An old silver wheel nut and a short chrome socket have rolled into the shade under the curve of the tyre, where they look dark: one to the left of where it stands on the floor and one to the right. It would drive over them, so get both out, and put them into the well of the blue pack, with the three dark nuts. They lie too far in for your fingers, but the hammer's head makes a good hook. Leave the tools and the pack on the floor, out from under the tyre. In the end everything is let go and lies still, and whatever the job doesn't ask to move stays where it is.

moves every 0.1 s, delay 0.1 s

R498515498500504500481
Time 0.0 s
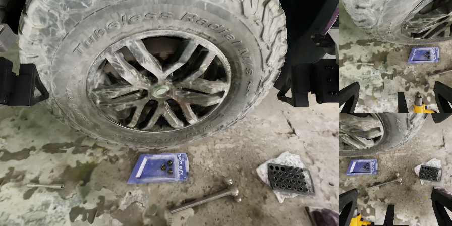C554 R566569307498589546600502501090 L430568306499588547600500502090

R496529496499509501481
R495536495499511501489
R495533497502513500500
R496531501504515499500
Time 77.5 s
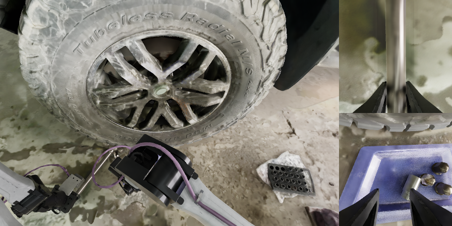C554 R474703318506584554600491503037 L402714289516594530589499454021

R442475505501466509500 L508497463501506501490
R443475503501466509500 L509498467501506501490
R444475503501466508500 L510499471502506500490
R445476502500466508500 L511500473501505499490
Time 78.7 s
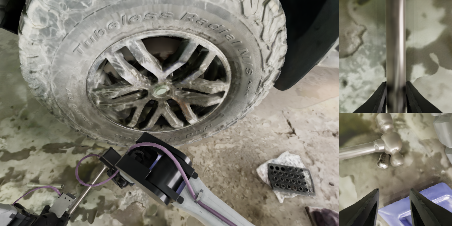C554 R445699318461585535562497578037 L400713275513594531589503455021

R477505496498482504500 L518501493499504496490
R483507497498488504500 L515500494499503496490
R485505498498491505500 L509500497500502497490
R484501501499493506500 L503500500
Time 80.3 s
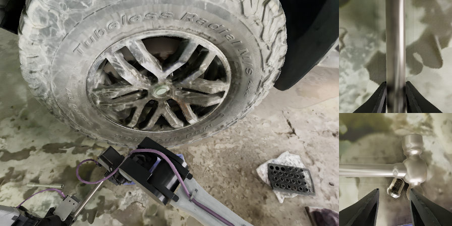C554 R439706317454585526549500587037 L405713272518594530587499451021

R496496502 L498499502
R499498501 L498499502
L498499502
L499499502
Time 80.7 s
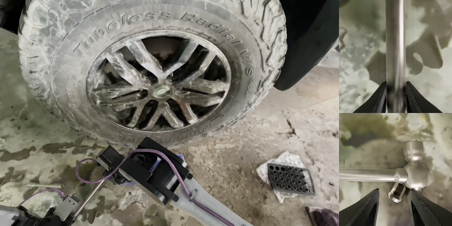C554 R438705317451583526548500588037 L405713272518594530587499451021

L498499502
L498499502
R502500500 L499499502
L499499502
L499499502
L499499502
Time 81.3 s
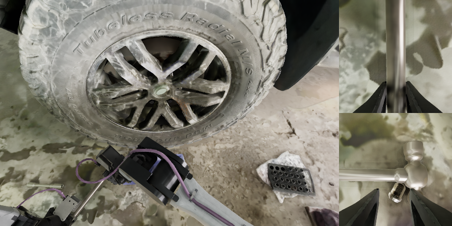C554 R438705317452584526548500588037 L405713272518594530587499452021

L499500502
L499500502
hold
R500499501500500500522 L502499515502498499490
R500499500500500500522 L504499528505496496490
R500499500500500500511 L497499529505492497490
L489500524504488498490
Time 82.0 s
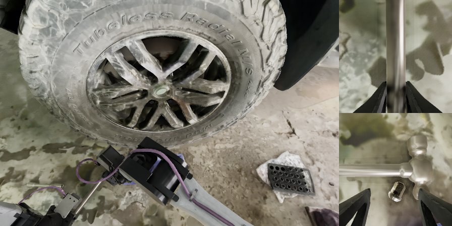C554 R438706317452584526548500588058 L406713277518593532589498454021

R499497505502508502500 L484499514503487499490
R498495509504515505500 L479499509503487501490
R499495510505522506500 L480501492504491502490
R499494512506527508500 L483502477505494502490
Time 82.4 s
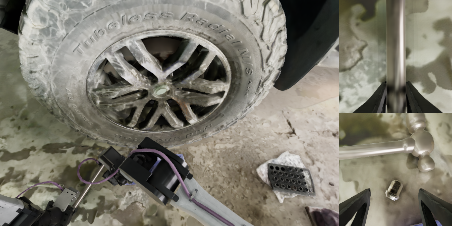C554 R440706319454583532557499582058 L402714280516592536593498464021

R498494508507528508500 L486504464504495502490
R499496505507528508500 L494506458503496500490
R500498504505522506500 L504507468
R503502503505521506500 L507508468502500498490
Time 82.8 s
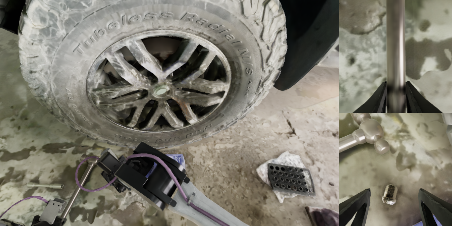C554 R439704320459578547574499567058 L394714267509591540598500479021

R505507502504521505500 L505509468502499499490
R506509500504519504500 L505509471502499499490
R504521497502512502500 L507507480
R503527497501507501500 L509505493500504499490
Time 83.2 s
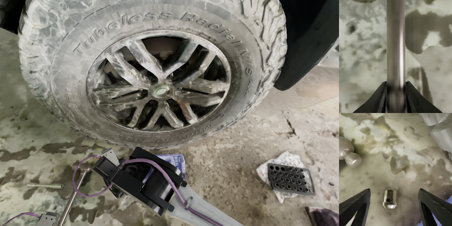C554 R440705321464575555584499555058 L392715258505590543599501486021

R501529498501504501500 L512505500499506498490
R502527497 L514505500499506498490
R501523497 L514505500499506498490
R500518497 L514505500499506497490
